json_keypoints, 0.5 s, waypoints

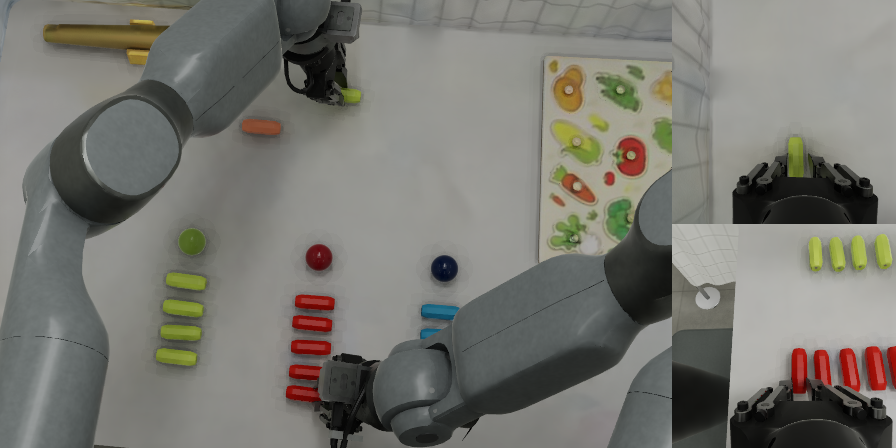R 204 15 22, 0 36 -93, 100 0 0, 18. L 612 21 21, -1 -25 -97, -100 5 -1, 26. Camera 118 -16 1331, 23 2 -97, 9 -100 0
{"right": {"points": [203.6, -28.0, 133.6, 185.1, 15.6, 21.7, 223.0, 15.4, 21.8]}, "left": {"points": [612.9, 50.8, 137.2, 588.8, 21.9, 21.0, 635.3, 19.4, 21.3]}}

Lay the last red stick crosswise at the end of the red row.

{"right": {"points": [201.2, -27.7, 128.6, 191.4, 16.0, 16.9, 211.4, 16.0, 16.9]}, "left": {"points": [613.8, 52.3, 128.4, 591.8, 21.9, 12.4, 635.0, 20.3, 12.7]}}
